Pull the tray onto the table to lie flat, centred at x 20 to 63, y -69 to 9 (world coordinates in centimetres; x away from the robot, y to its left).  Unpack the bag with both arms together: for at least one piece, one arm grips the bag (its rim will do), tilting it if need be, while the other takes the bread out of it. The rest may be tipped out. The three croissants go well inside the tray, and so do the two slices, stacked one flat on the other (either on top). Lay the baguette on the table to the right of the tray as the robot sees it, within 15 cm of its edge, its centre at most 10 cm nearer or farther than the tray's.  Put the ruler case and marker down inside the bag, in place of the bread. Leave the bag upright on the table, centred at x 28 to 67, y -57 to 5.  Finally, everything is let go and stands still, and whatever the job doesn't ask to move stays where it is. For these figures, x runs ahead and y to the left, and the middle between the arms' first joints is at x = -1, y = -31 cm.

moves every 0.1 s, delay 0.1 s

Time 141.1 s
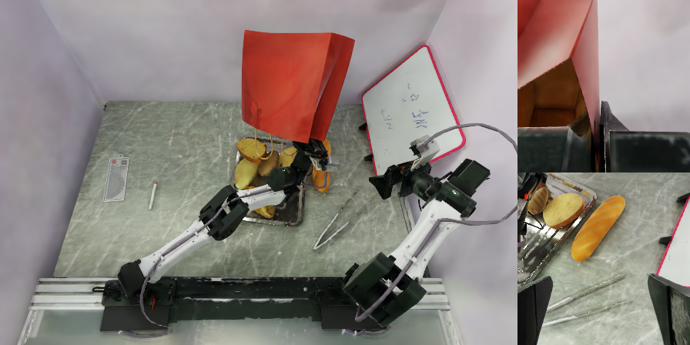C559 R586679361458536583590502544086 L542672403533420551585548520003

L501493497496501499498
L501482494492502497498
L497472491488505495498
L492457486487507491498
L487452480487511488498
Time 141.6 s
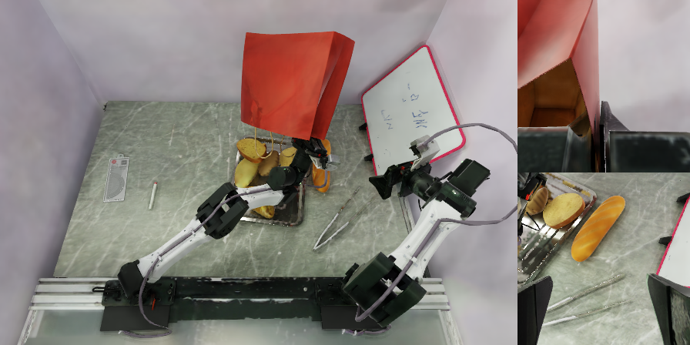C559 R586679361458536583590502544086 L541669403536428559584553513003

L483455478486513486498
L478466481483515486498
L474474485481515486498
L468481487479515486498
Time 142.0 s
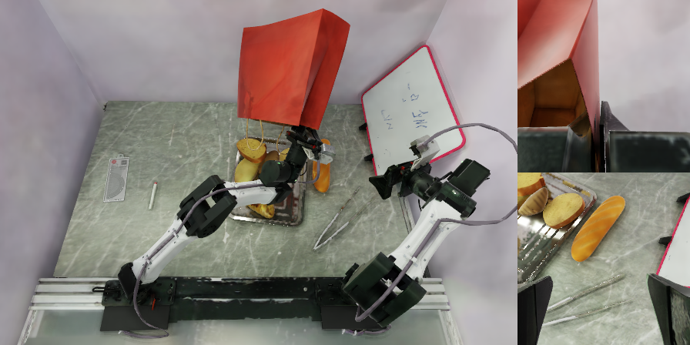C559 R586679361458536583590502544086 L534658398537433565589546498003

L463483489479514485498
L469489493483511487498
L467491496483508487498
L464497500481506489498
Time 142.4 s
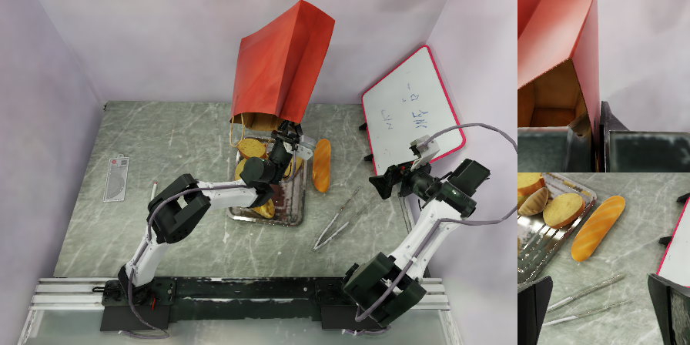C559 R586679361458536583590502544086 L524651393537440571592535481003

L468505502481504492498
L465500503478501492498
L463496504477499492498
L461503505472498495498
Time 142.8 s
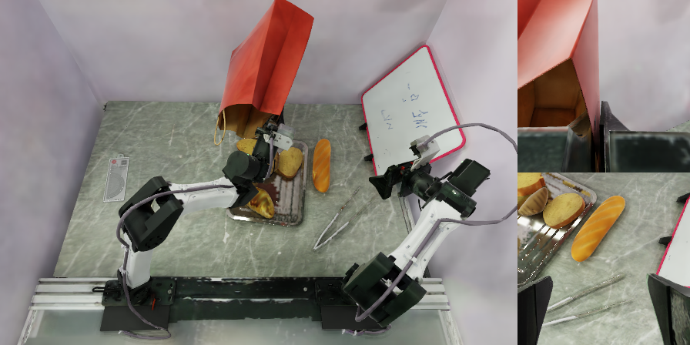C559 R586679361458536583590502544086 L513649392536452580593526474003

L458506506470496496498
L458506506468495496498
L460510506467495498498
L463505506466495499498
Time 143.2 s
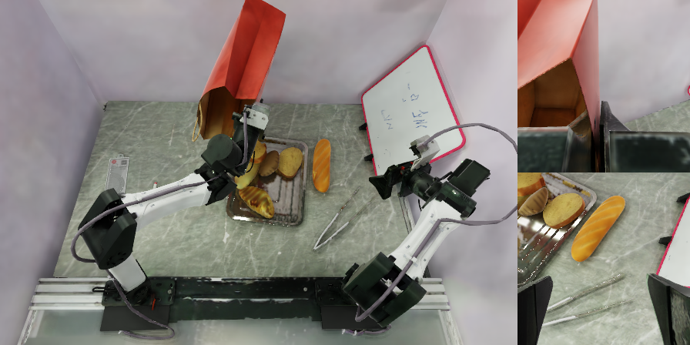C559 R586679361458536583590502544086 L498644392531472591595515472003

L463492505467495498498
L462484502467495497498
L460485498467495497498
L460495495466495498498
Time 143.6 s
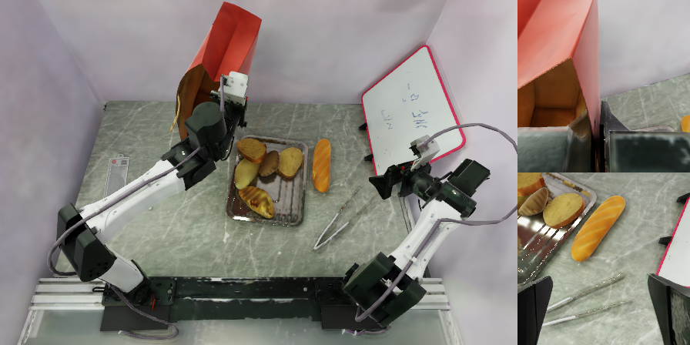C559 R586679361458536583590502544086 L483633394525500597597504475003

L462506494465496499498
L464518493464497500498
L467530495463497501498
L467542494463498501498
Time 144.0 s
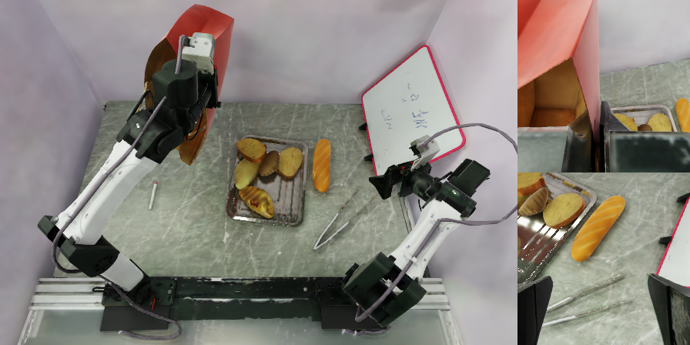C559 R586679361458536583590502544086 L470627392521520596598496479003

L465545492464498500498
L474539492471498499498
L475536491474498498498
L476536490477498497498
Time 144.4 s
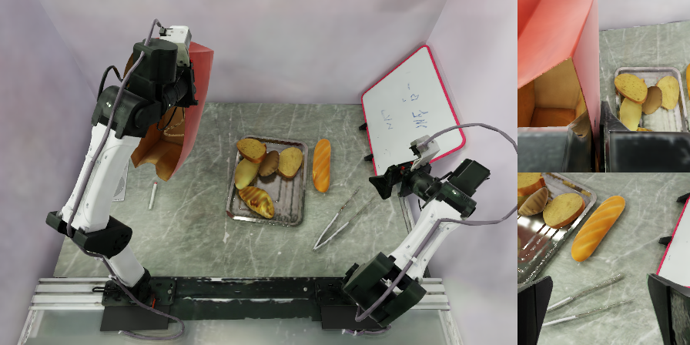C559 R586679361458536583590502544086 L457636389518548586598491485003

L475535492478498496498
L472537494478496496498
L474537495478496496498
L484532498481498497498
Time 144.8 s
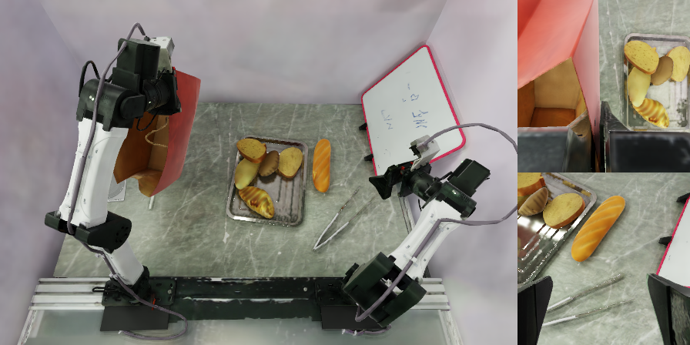C559 R586679361458536583590502544086 L446645385516565574599486491003

L488534500481498497498
L491533501481499498498
L491532501482498498498
L494524503487498499498
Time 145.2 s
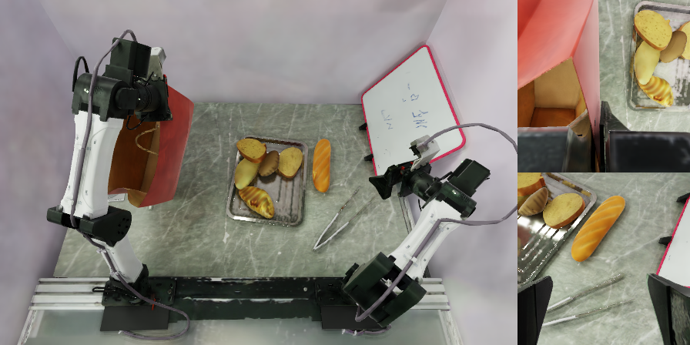C559 R586679361458536583590502544086 L442653384516576563599484495003

L496521504489498499498
L497518504490499499498
L496518506491499499498
L495518507491498500498
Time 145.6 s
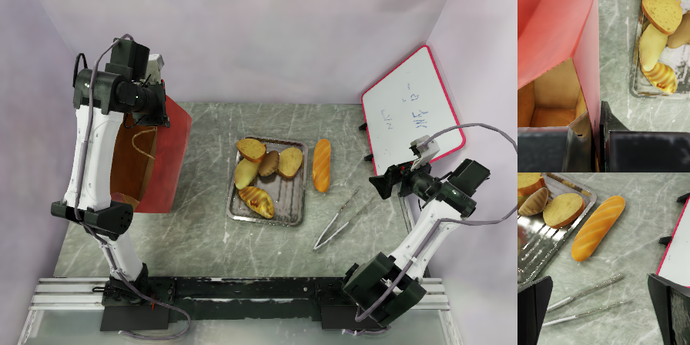C559 R586679361458536583590502544086 L440658382515582555598483498003

L496518506492499500498
L497516506493499500498
L497516507493499500498
L496517507493499501498
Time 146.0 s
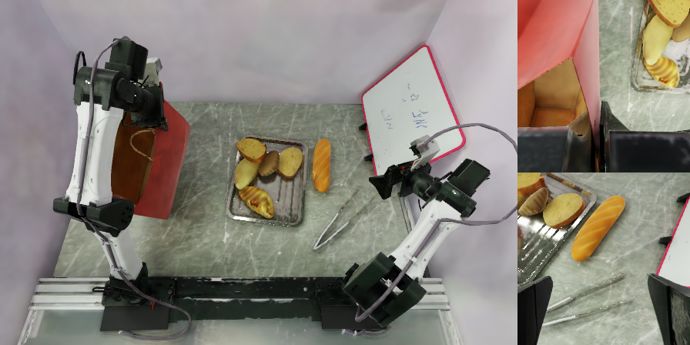C559 R586679361458536583590502544086 L439659381515584551598482500003

L498516508493500501498
L499513509495500501498
L500510509497500501498
L500507509
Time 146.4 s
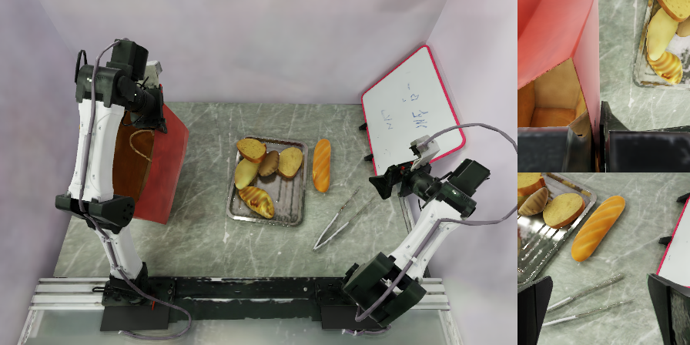C559 R586679361458536583590502544086 L438662381515587547598483501003

L500506509
L500506508
L500506508
L500505506
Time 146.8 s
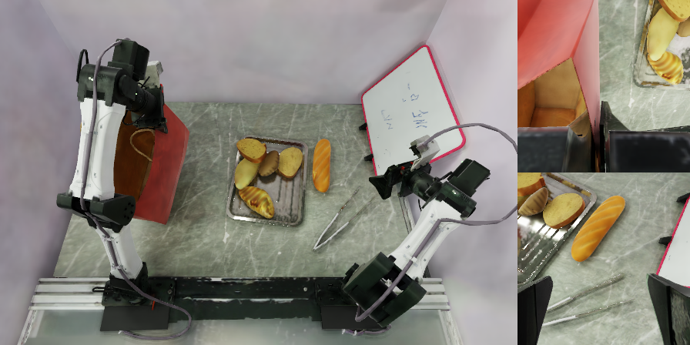C559 R586679361458536583590502544087 L438663382515587546599483501003

L499502504
L499499503
L499498502
L500498502
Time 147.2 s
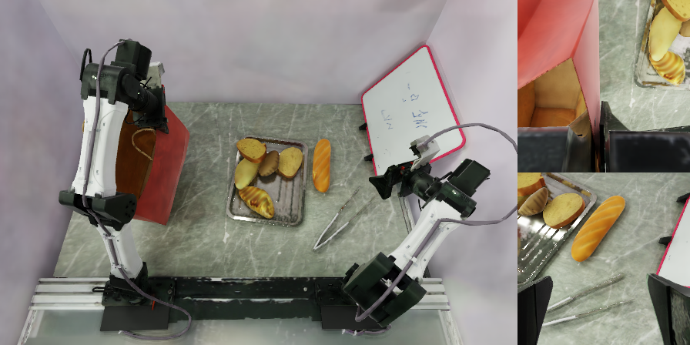C559 R586679361458536583590502544087 L438664383515588545599483501003

L500498502
L500498502
L500498502
hold
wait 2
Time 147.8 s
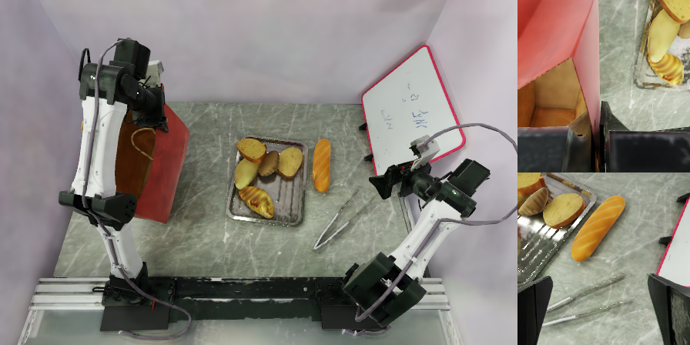C559 R586679361458536583590502544087 L438663383515587546599483501003

hold
hold
hold
hold
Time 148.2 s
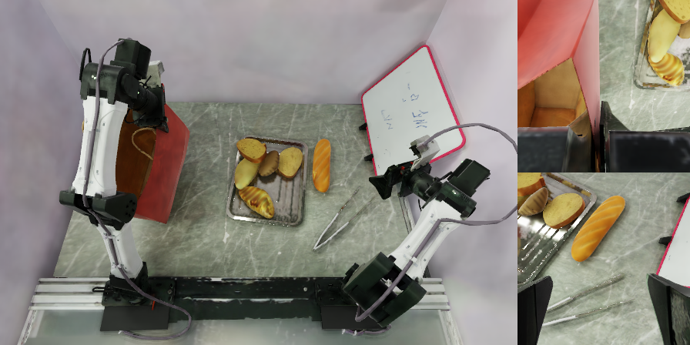C559 R586679361458536583590502544087 L438663383515587546599483501003

hold
R488505507498500498500
R476510514496500496500
R467514519494500495500
R468513522494503493500
R475512525494506493500
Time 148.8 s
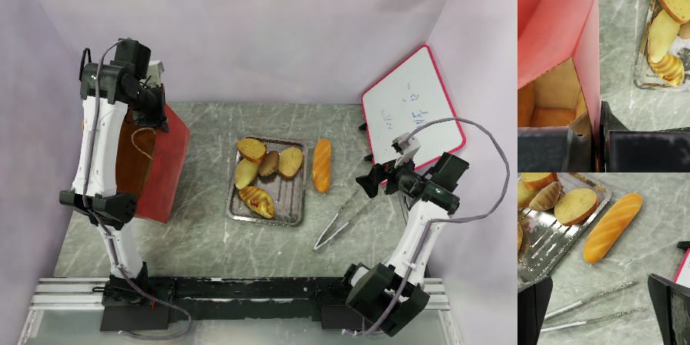C559 R575683364453542578586503550087 L438663383515587546599483501003

R478514527494508493500
R479514528495509493500
R479515530495509492500
R479516530494509492500
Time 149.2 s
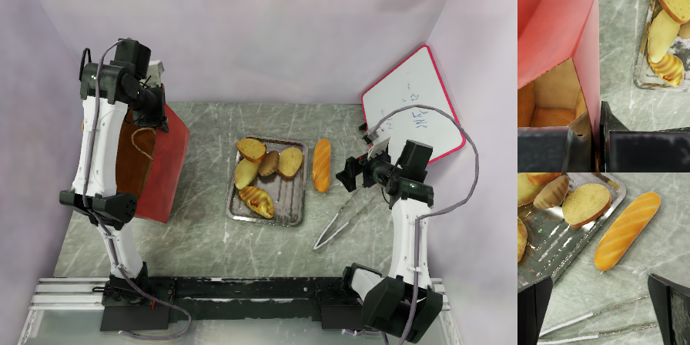C559 R561689371455552573586501552087 L438663383515587546599483501003

R479516531494509492500
R478514532495509492500
R478508533497509492500
R477502535499508493500
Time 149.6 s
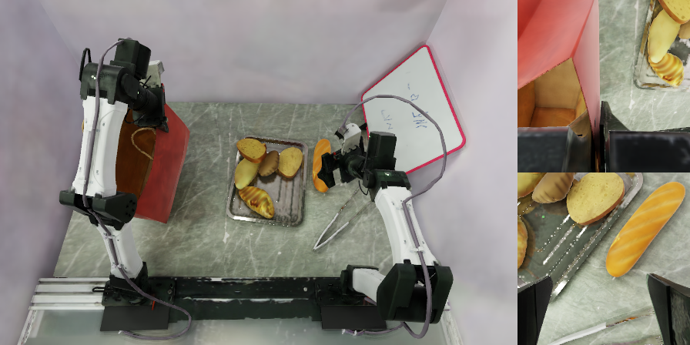C559 R551700376459564565586502551087 L438663383515587546599483501003

R476496538501508493500
R475495539502507493500
R473497538502507493500
R471498537501506494500
